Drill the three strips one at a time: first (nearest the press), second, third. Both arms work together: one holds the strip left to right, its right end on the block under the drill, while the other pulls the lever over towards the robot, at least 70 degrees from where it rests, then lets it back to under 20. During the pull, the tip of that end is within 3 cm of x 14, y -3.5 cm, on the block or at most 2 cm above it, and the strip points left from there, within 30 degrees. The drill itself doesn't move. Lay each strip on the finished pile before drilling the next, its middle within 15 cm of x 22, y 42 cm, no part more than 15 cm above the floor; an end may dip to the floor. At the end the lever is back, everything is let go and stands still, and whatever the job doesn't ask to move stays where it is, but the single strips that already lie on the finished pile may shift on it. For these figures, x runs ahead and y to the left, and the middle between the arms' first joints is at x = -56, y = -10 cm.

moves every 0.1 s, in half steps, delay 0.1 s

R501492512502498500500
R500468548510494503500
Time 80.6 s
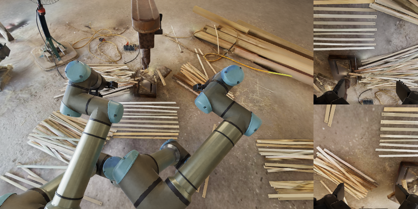C556 R570665387499587549400499500088 L434662387502586550400501502088

R501434602522486504500
R496402655535478509500
R483380694543470510500
R466368722547464514500
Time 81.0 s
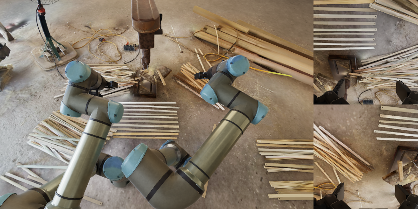C556 R569650411489576564401496488088 L434662387502586550400501502088

R443366734552458515500
R423376734552452519500
R399392720550448522500
R383416697546446522500
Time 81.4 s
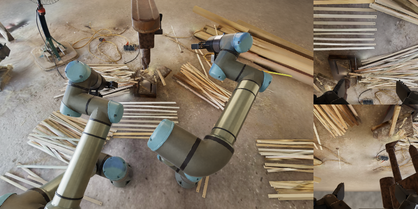C556 R556627453461550577409494458088 L434662387502586550400501502088

R374442664540446518500
R375468630536450517500
R388486594527456514500
R409498564521466512500
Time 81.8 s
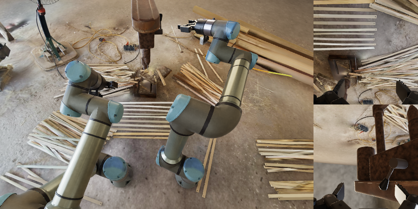C556 R534619479433526569428498431088 L434662387502586550400501502088

R443502535513478507500
R473504514506490503500
R492502503
hold
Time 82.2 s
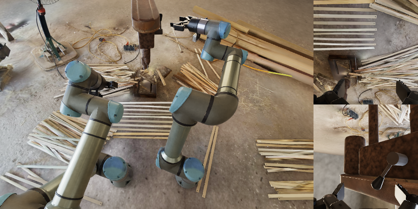C556 R527619483426521564435500424088 L434662387502586550400501502088

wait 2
L502502504500502502500
L510512517496508504500
L521526534493518509500
L535542555489526513500
L546554568489536517500
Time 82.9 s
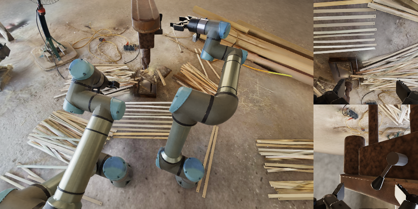C556 R527619483426521564435500424088 L437666392502588547401496511088

L555570579486544519500
L562588587484550520500
L570604590480554522500
L577618591480560522500
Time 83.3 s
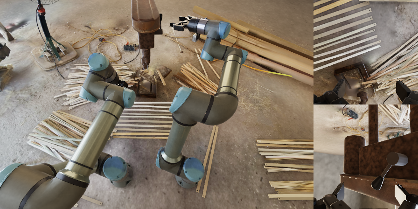C556 R527619483426520564435500424088 L448681407503593537409487540088

L578630585480564522500
L577644579480566520500
L579652569480566518500
L576660559479566516500
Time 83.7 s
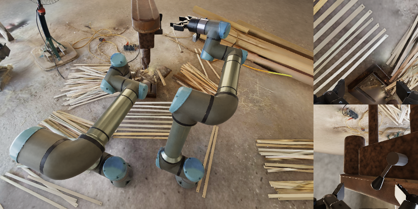C556 R527619483426520564435500424088 L460703420503597525431484571088

L571658550479564514500
L564656538481562512500
L559648527481556510500
L550638516482552506500
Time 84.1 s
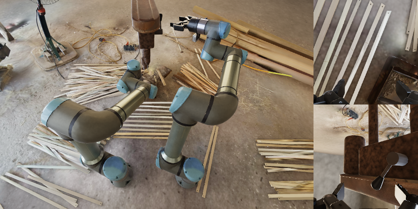C556 R527619483426520564435500424088 L474735429501599510470491595088

L541622508484544505500
L530602503488536503500
L524576502492526503500
L514546501494516501500
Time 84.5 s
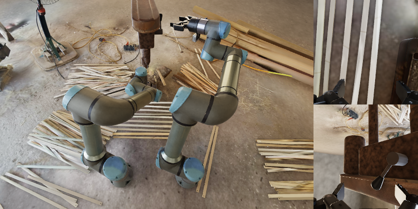C556 R527619483426520564435500424088 L479753430500600502492498600088

L508520499496508500500
L502504500
hold
hold
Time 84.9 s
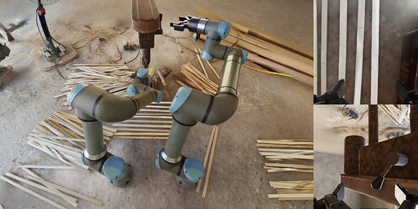C556 R527619483426520564435500424088 L481757430500600500497500600088

hold
R496500504500500500460 L500510504500500500460
R491502509500500500460 L501520508500500500460
R483504516500502500460 L501526512502500500460
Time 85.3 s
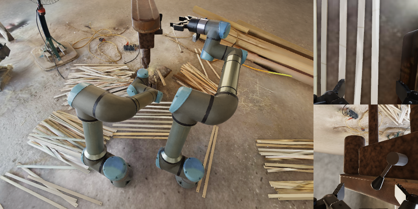C556 R527619484426520564435500424079 L481758430500600499497501600080

R480506518500502500460 L501526512502500500461
R478506520500500500460 L499526512500500500476
R478506520500500500460 L499528510500500500487
R476506520500500500466 L499522508
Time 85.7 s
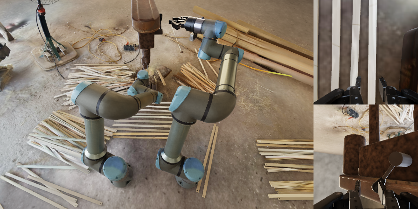C556 R523620487426520564435500424026 L481763432500600500497500600033

R476506520498500500483 L500516504
R478506520498500500492 L498512498
R478506520 L500510498
R478506520 L500506498
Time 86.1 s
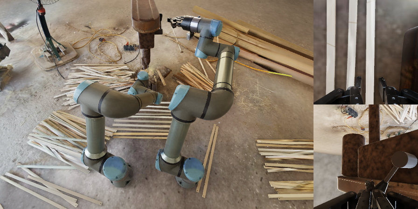C556 R518621491426521564435500424000 L481766433500600500497500600033

R476506520 L500504500
R478506520 L498502500500500500468
R476506520 L496502500500500500468
R478506520 L498502500500500500468
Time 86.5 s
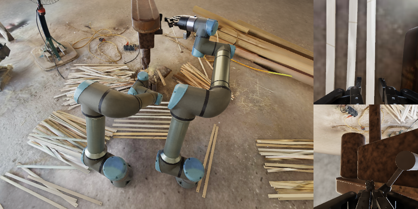C556 R514622494426521564435500424000 L481766433500600500498500600017

R476506520 L498502500500500500483
R478506520 L500502500500500500486
R480506518 L500502500500500500486
R487504511 L500502500500500500486
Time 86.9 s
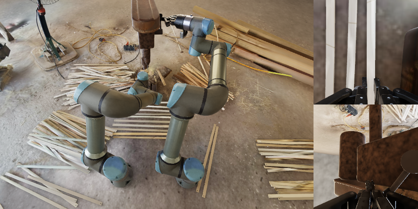C556 R510623498426521564435500424000 L481766433500600500498500600014

R489502507 L500498498
R488500505 L500494498
R492500505 L500488496
L500482496
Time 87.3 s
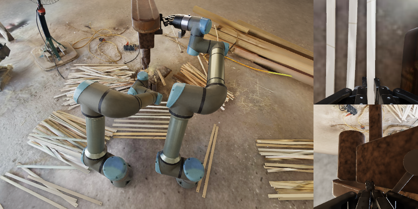C556 R508623499426521564435500424000 L480766433500600500498500600014

L500482496
L502484496
L502484498
L502486496
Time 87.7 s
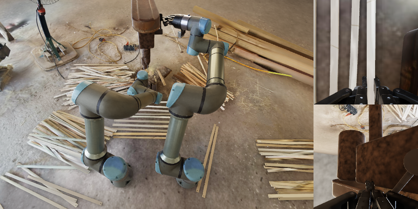C556 R508623499426521564435500424000 L480763432500600500498500600014

L500486498
L502488498
L500490498
L502490498
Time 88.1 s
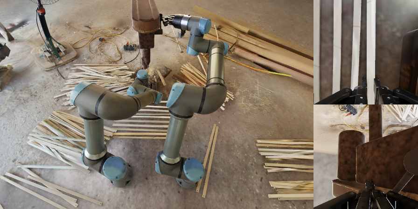C556 R508623499426521564435499424000 L480761431500600500498500600014

L502490498
L502490498
L500492498
L500492498
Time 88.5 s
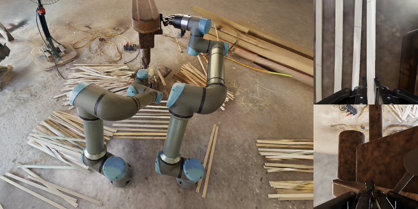C556 R508623499426521564435499424000 L480760431500600500498500600014

L500494500
L500494498
L502494500
L502492498
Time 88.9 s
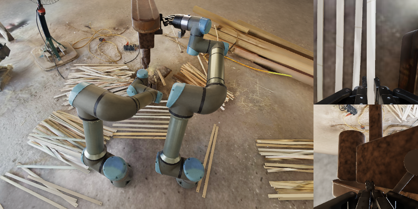C556 R508623499426521564435499424000 L480759431500600500498500600014

L502492498
L500492498
L500492498
L500492500
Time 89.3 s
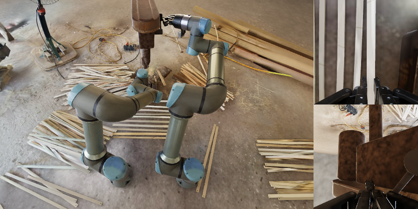C556 R508623499426521564435499424000 L480758431500600500498500600014

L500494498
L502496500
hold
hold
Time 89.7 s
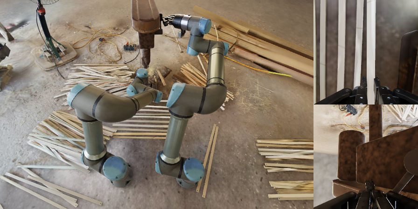C556 R508623499426521564435499424000 L480757430500600500498500600014

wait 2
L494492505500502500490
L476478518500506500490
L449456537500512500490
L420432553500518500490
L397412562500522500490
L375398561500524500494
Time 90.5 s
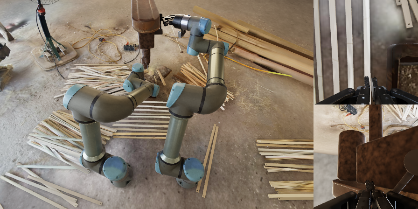C556 R508623499426521564435499424000 L468746439500600500508500600000

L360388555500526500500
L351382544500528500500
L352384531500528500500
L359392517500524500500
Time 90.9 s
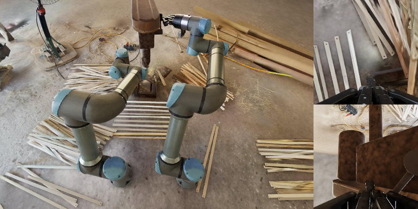C556 R508623499426521564435499424000 L442726447500600499525501597000

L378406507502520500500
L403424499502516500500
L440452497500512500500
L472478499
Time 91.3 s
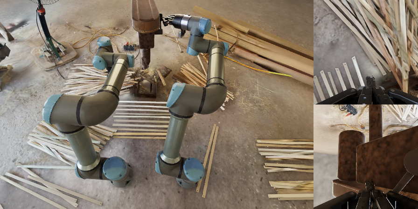C556 R508623499426521564435499424000 L425712448500600500534500594000

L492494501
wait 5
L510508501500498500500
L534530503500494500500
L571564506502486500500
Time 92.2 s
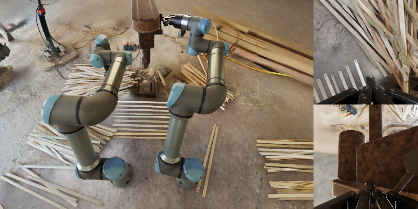C556 R508623499426521564435499424000 L425712448500600500535500594000

L605596503500482500500
L630616494500476500500
L645628481500476500500
L650632466500472500500
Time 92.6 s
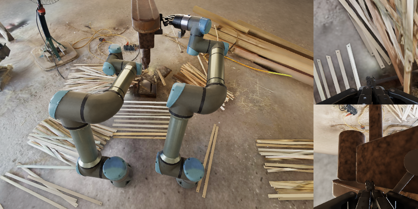C556 R508623499426521564435499424000 L446731447500600500522500598000

L642630453500474500500
L628618446500474500500
L605600442500478500500
L580574451500482500500
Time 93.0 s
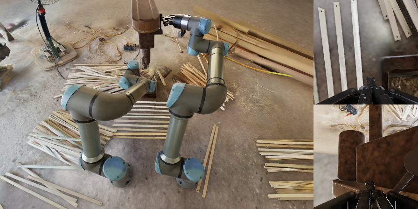C556 R508623499426521564435499424000 L467750440500600500508500600000

L549546465500490500500
L523522484
L506508495
hold
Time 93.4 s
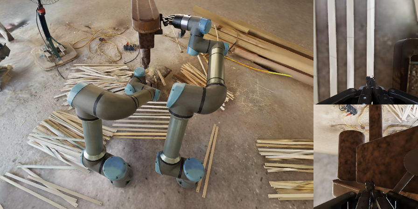C556 R508623499426521564435499424000 L476758434500600500501500600000

hold
hold
hold
L500512498500500500533
L500522500500500500533
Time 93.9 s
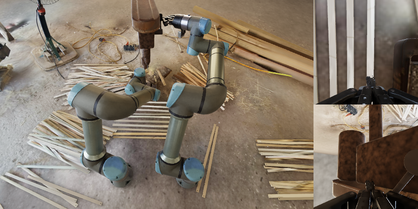C556 R508623499426521564435499424000 L476759434500600500501500600001

L500530500500500500532
L502530502500500500520
L500520500500500500508
L500514500
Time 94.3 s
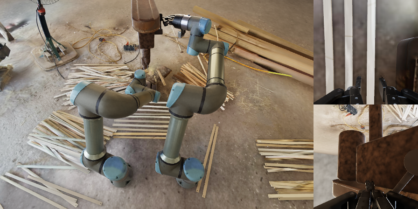C556 R508623499426521564435499424000 L476764434500600500501500600033

L500510500
L500512500
L500510500
L500506500
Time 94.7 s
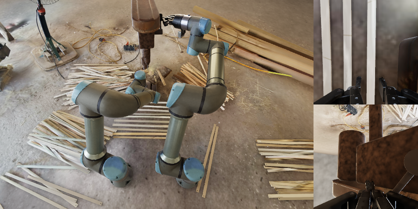C556 R508623499426521564435499424000 L476766434500600500501500600033

hold
L498500500498500500467
L498500500500500500467
L498500500500500500468
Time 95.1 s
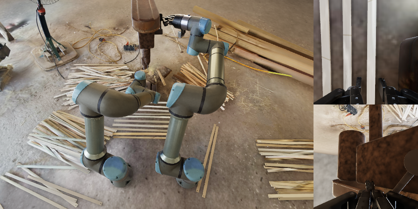C556 R508623499426521564435499424000 L476766434500600500501500600025

L498502498500500500483
L498502498498500500486
L498502496498500500486
L498498498498500500486
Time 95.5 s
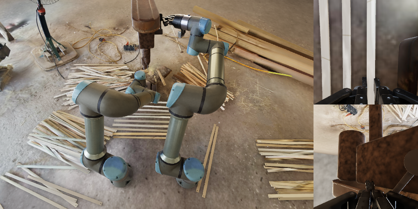C556 R508623499426521564435499424000 L476766435500600500501500600014

L498494498
L497486494
L499476492
L499472492
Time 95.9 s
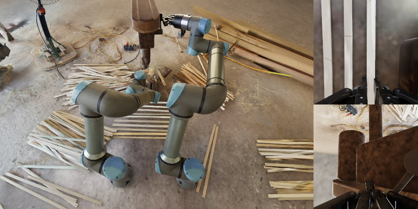C556 R508623499426521564435499424000 L475764434500600500501500600014

L501474490
L501474490
L501474488
L499474488
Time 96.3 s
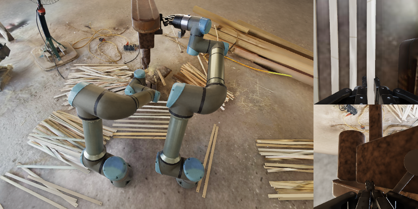C556 R508623499426521564435499424000 L475760432500600500501500600014

L499474488
L499482492
L502492496
hold
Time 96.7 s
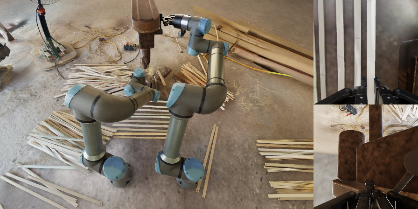C556 R508623499426521564435499424000 L475757430500600500501500600014

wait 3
L491490509500502500490
L464464529500508500490
L425428555502516500490
L384392573502522500490
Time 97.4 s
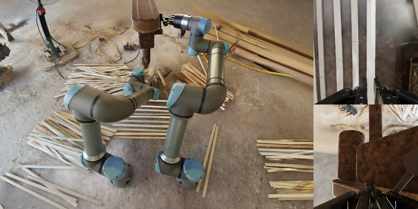C556 R508623499426521564435499424000 L470752435500600499506501600014

L352366576502526500490
L331350565500528500490
L325348546500528500490
L336360525500526500490
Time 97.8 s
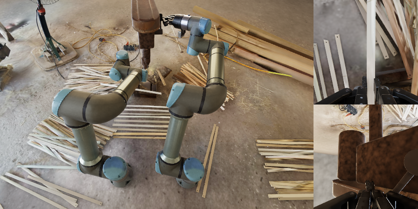C556 R508623499426521564435499424000 L446730446500600500520500598014

L364384508500520500490
L412422500500514500490
L460462498500506500490
L490490499
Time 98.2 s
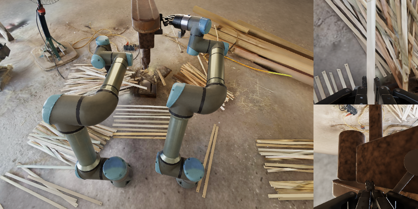C556 R508623499426521564435499424000 L424711447500600499532501595014

hold
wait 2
L498498500502486500490
L498498500502472500490
L500498500500462500490
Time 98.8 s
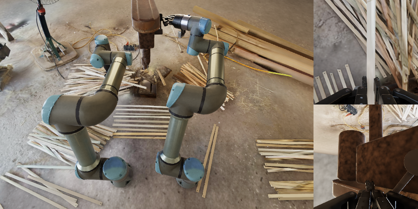C556 R508623499426521564435499424000 L423711447500600500525500597014

L500500500500462500490
L500500500500462500490
L500502500500462500490
L500502500500462500490
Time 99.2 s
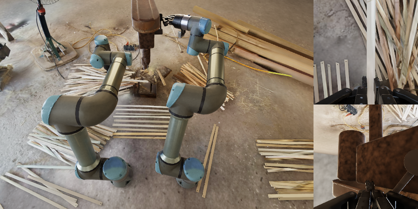C556 R508623499426521564435499424000 L423711447500600500504500600014

L500506500500462500490
R499492492 L500512500500462500490
R499484484 L500518500500462500490
R500478476 L500518500500474500490
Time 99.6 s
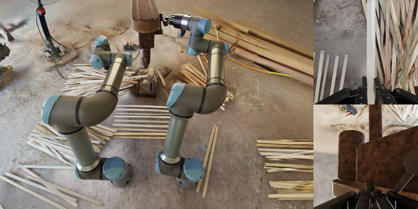C556 R508623498426521564435499424000 L423712447500600500477500597014

R500474476 L500514500498484500490
R500474474 L500508500
R499476472 L500504500
R501480470
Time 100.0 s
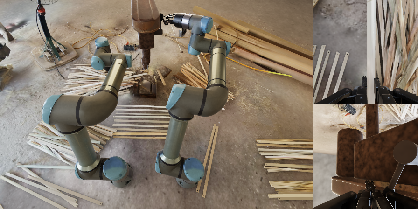C556 R508619494426521564434499425000 L423714447500600500470500596014

R501480470
R501482468
R499484468
R499486466
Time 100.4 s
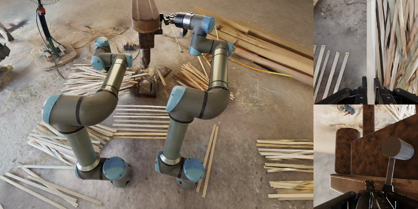C556 R509617489426521564434499425000 L423714447500600500470500596014

R499488468
R501490466
R501492466
R501496464
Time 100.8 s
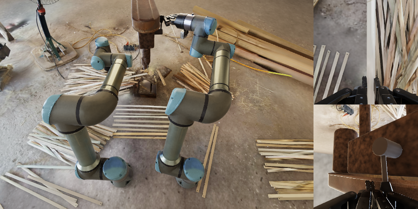C556 R509616484426521564434499425000 L423714447500600499470500596014

R499498466
R499500466
R499502468
R501504468
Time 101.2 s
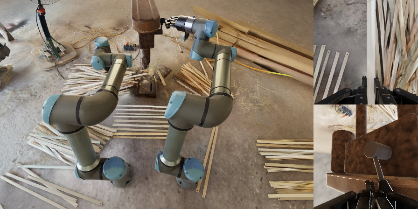C556 R510616479426521564434499425000 L423714447500600499470500596014

R499506468
R499508468
R499510470
R498506480
